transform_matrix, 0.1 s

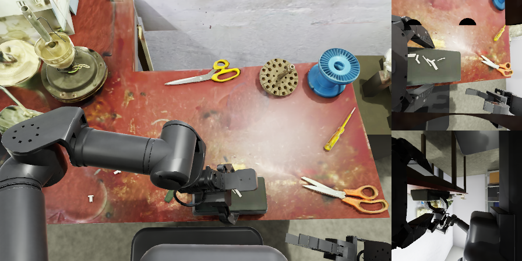R 122 -245 29, 26 97 -1, 1 0 100, 108. L 236 -108 22, 1 -42 -91, -100 -1 0, 104. Camera 150 8 844, 33 0 -94, 0 -100 0
right matrix: -0.965 0.007 0.261 0.122 0.261 0.004 0.965 -0.245 0.006 1.000 -0.005 0.029; gripper: 0.108
left matrix: 0.007 -1.000 0.008 0.236 -0.906 -0.009 -0.424 -0.108 0.424 -0.004 -0.906 0.022; gripper: 0.104

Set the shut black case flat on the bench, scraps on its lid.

right gripper: 0.107
left matrix: 0.010 -1.000 0.001 0.236 -0.905 -0.009 -0.424 -0.108 0.424 0.003 -0.906 0.021; gripper: 0.108
